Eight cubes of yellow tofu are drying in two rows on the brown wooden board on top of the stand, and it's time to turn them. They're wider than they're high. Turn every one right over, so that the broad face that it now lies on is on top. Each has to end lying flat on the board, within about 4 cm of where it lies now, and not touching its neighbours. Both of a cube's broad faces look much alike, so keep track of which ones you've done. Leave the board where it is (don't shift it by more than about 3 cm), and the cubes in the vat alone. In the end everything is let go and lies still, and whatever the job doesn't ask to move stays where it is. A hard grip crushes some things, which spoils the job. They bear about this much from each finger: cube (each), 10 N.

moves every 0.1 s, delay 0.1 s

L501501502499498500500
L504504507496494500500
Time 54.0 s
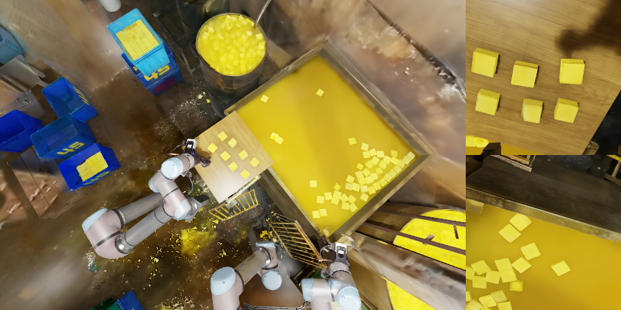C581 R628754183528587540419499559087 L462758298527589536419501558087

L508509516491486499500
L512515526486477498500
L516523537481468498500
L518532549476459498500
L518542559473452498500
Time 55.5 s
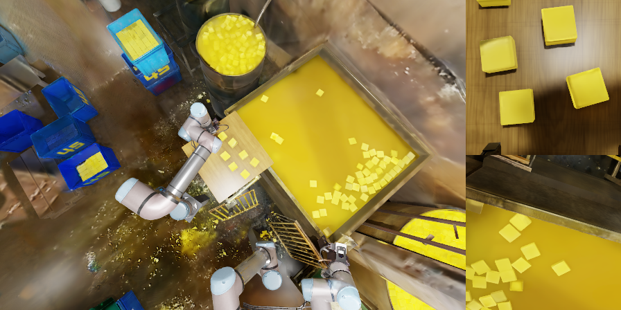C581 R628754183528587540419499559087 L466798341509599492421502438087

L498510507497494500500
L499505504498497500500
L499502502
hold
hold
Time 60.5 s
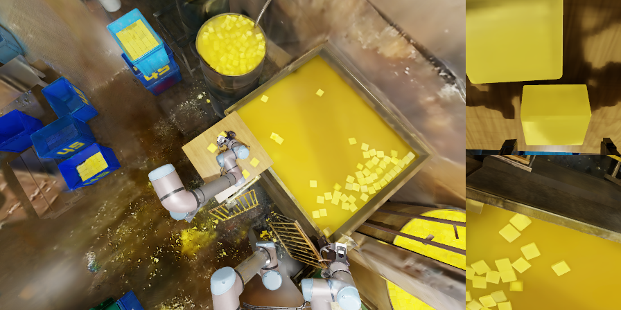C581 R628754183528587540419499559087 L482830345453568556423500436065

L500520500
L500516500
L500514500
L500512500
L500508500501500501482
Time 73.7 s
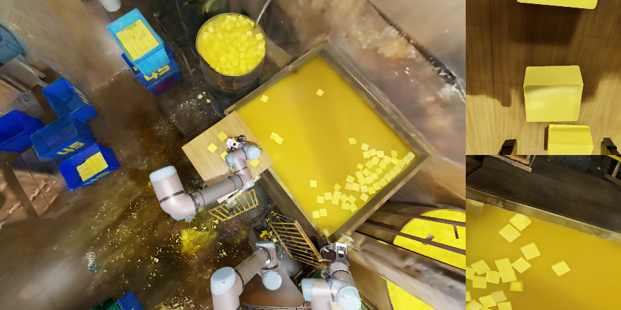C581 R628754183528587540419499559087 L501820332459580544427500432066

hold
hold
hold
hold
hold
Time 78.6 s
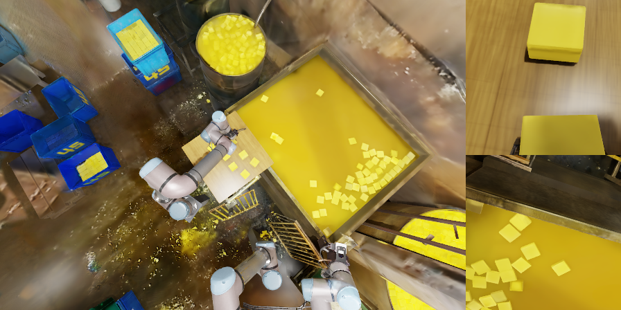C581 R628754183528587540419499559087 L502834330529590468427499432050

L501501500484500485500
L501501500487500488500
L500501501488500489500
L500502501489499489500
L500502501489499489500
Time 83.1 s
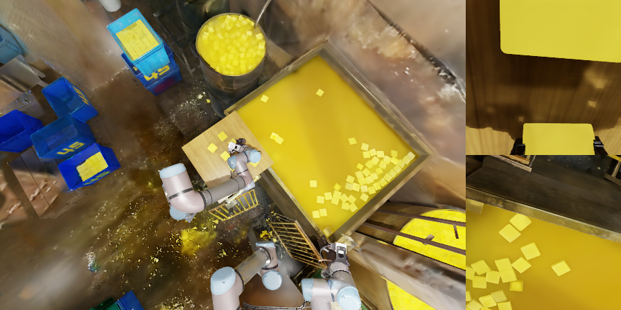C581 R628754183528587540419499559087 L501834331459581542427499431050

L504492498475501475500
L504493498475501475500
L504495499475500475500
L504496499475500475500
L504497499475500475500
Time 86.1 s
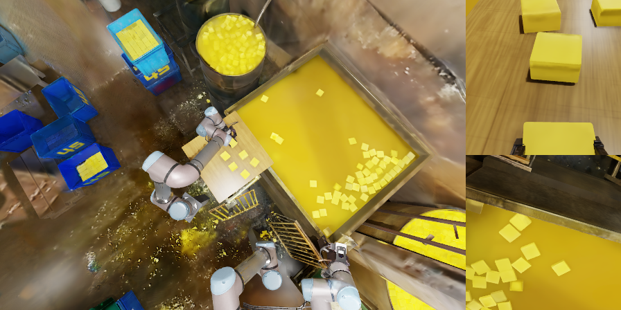C581 R628754183528587540419499559087 L504836329546573450427499432050

hold
hold
L500500500503500502516
L500500500505500505516
L500499499511500510516
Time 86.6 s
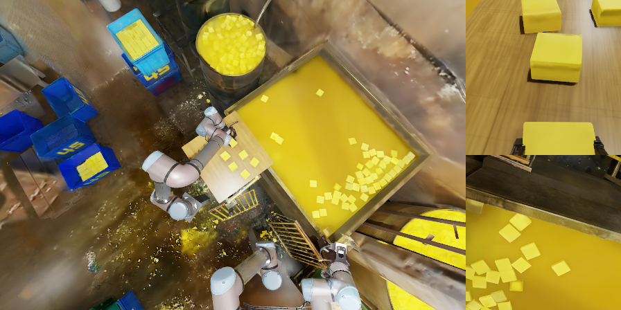C581 R628754183528587540419499559087 L504836329546573450427500432050

L501498498516500516516
L504496496521500519510
L505494495524500522500
L508491492525500523500
L510488489526500523500
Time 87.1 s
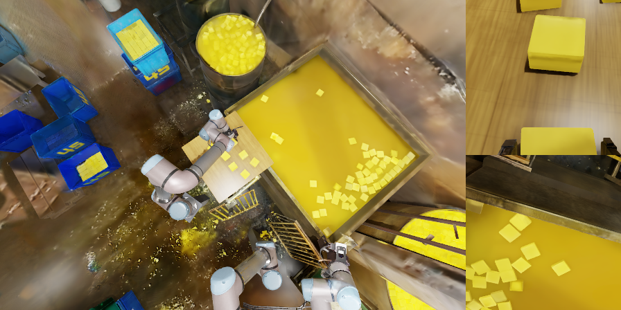C581 R628754183528587540419499559087 L504836328531589465427499432066

L514484485526501523500
L517481482526502522500
L521477478526502521500
L523475475526503521500
L524473472526503520500
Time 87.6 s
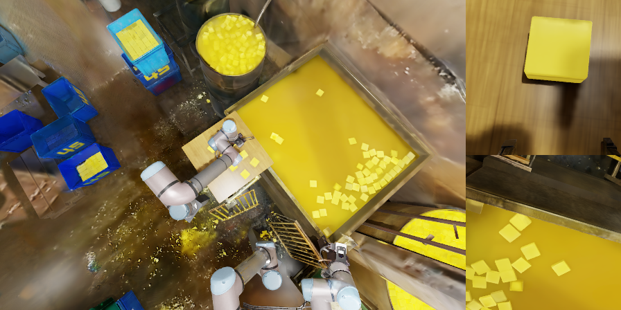C581 R628754183528587540419499559087 L509831323508599490426500433066

L525473470526504520500
L524473471526504520500
L523474472526504520500
L520476475526504521500
L518478478526504521500
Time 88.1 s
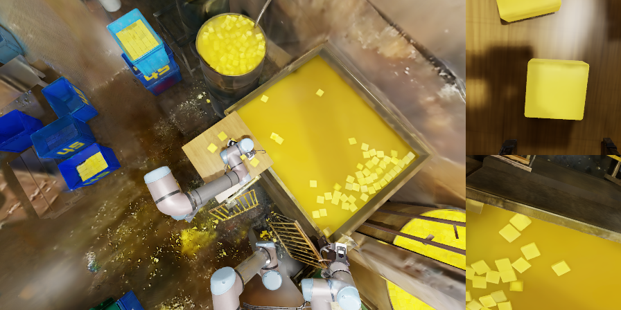C581 R628754183528587540419499559087 L516824315486598517423500436066

L516480482526505520500
L513483486526505520500
L510486489524504518500
L508490492521504516500
L506492495515503512500
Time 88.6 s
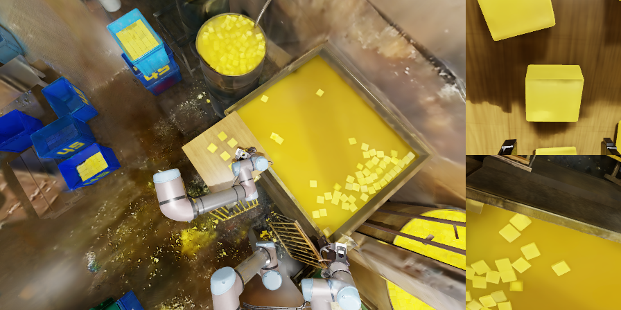C581 R628754183528587540419499559087 L519820311468585542421500439066

L504495497510502507500
L503497498506501504500
L502498498503501502500
L501499499
hold
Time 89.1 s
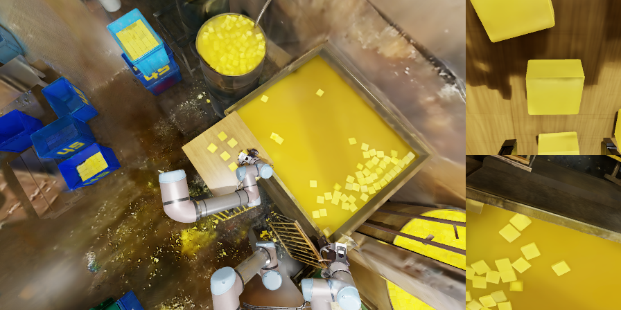C581 R628754183528587540419499559087 L520819310464579549420500441066

hold
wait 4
L500504500501500501500
L500508500503500502500
L499512501504500503500
L499515501505500504500
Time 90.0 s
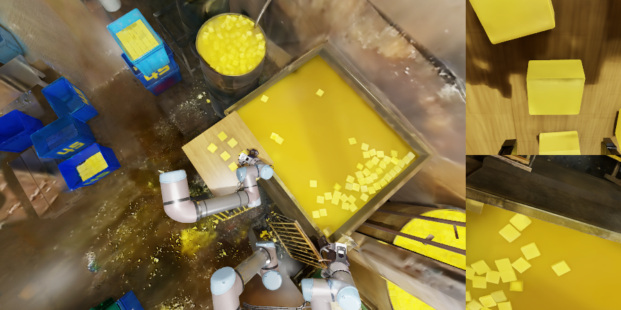C581 R628754183528587540419499559087 L521819310463578551419500441066

L499516501506500504500
L499517501506500504500
L499518501506500504500
L499518501506500504500
L499518501506500504500
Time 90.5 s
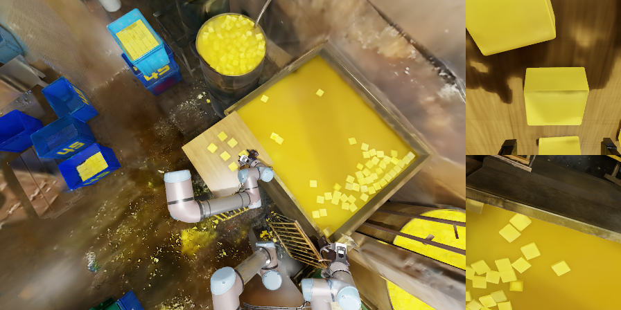C581 R628754183528587540419499559087 L520824310460573555419500441066

L499518501506500505500
L500518501505500504500
L500518501503500503500
L499519501
L499519500
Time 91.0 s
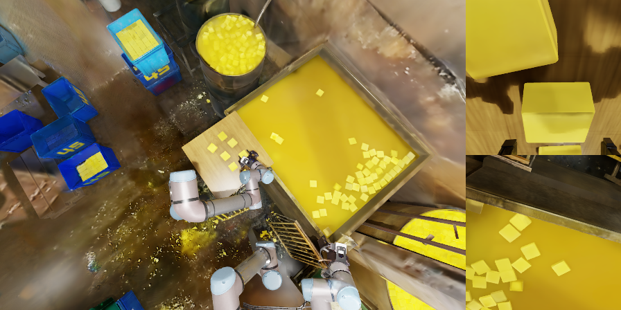C581 R628754183528587540419499559087 L520829310457568559419500441066

L500519500
L500518500
L500514500
L500512500
L500510500
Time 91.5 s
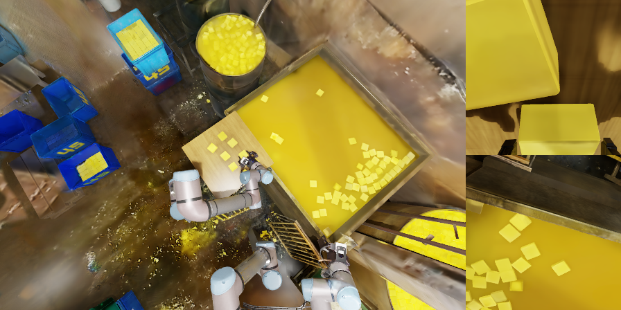C581 R628754183528587540419499559087 L520834310457568559419500441066

L500507500501500500484
L499505500501500500484
L499503500501500500484
L499502500500500500490
L500498500494500496490
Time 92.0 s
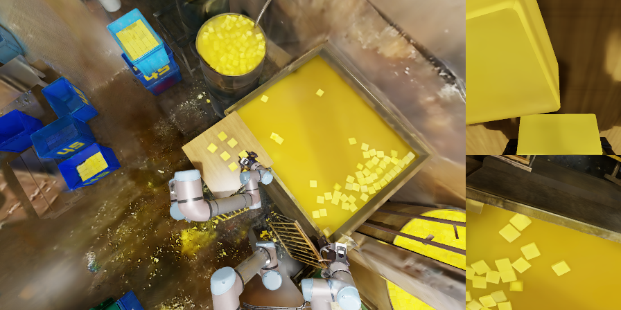C581 R628754183528587540419499559087 L520836310457568559419500441055

L500494499488500491500
L500491499481500486500
L501488499477500483500
L501489499474500481500
L502490499473501480500
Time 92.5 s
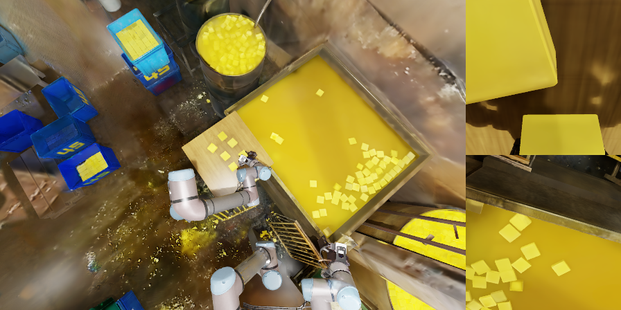C581 R628754183528587540419499559087 L520834310465581547419499441050

L502492499472501479500
L502493499472501479500
L502495499471500478500
L502496499471500478500
L503496499472500478500
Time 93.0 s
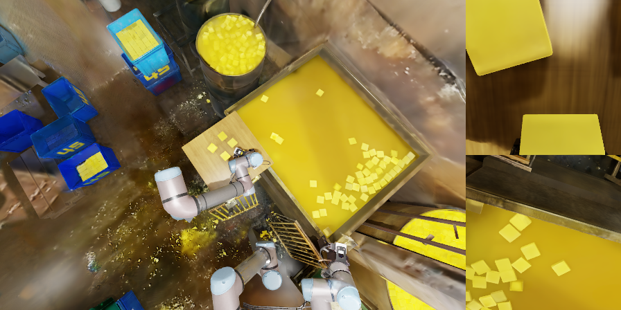C581 R628754183528587540419499559087 L520833309484597520419499441050

L503496499472500478500
L503497499472500478500
L503498499472500478500
L503500499472500479500
L503500499472500479500
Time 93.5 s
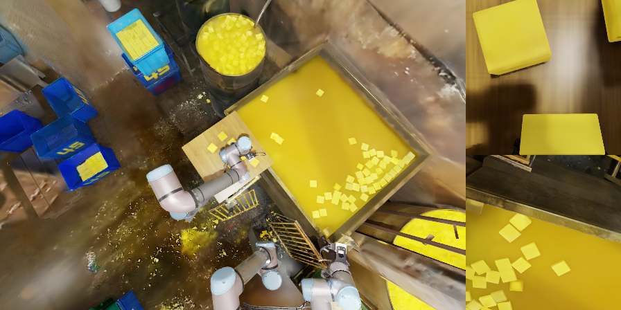C581 R628754183528587540419499559087 L521833308506599490419499441050

L503500499472500479500
L503500500473500480500
L502500500478500484500
L501500500480500485500
L501501501482499486500
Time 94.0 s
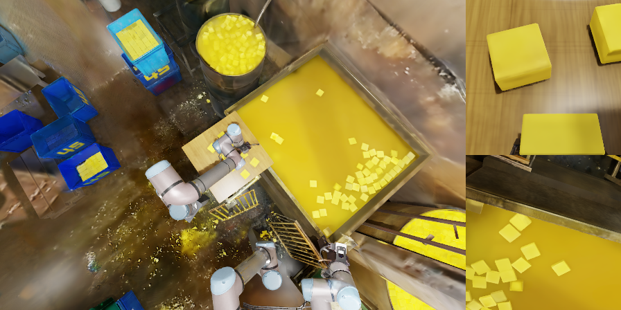C581 R628754183528587540419499559087 L522833308525590464419499442050

L501501500482499487500
L501501501486499490500
L501501501487500490500
L501501501488500491500
L500502501488500491500
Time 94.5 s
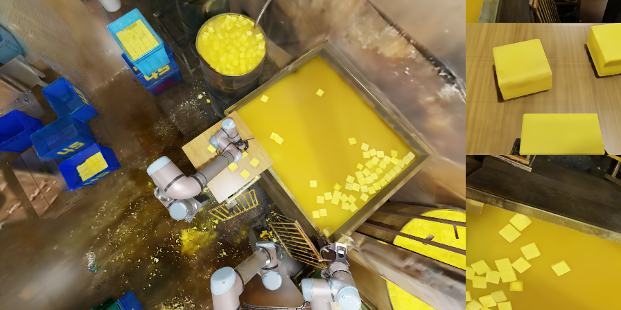C581 R628754183528587540419499559087 L522834308535580451419499442050

L500501501491500493500
L500501501494500495500
L500500501496500497500
hold
hold
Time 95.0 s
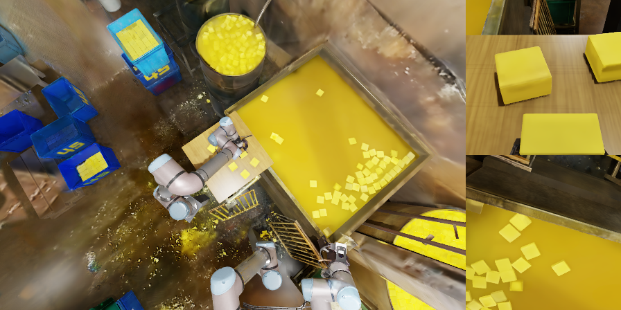C581 R628754183528587540419499559087 L522835308539573445419500442050

hold
hold
hold
L500500500504499502516
L500501500507500505516
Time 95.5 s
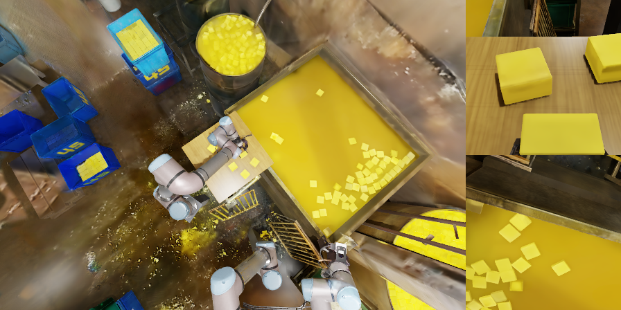C581 R628754183528587540419499559087 L522834308540573444419500442050

L500501500514500510516
L500501500520500514516
L500501500524500517510
L499501501527500519500
L499500501529500520500
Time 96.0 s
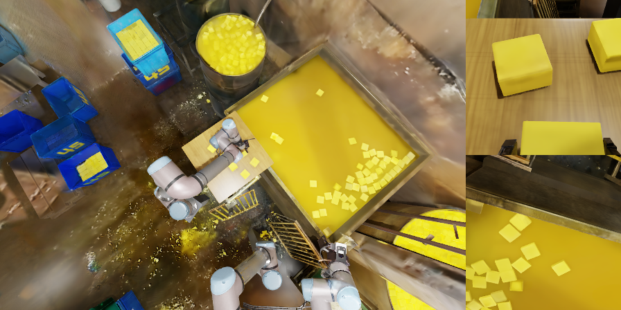C581 R628754183528587540419499559087 L522835308529586458419499442066

L499500501529500520500
L500500501530500520500
L500499502530500520500
L500499502530500520500
L500498502530500520500
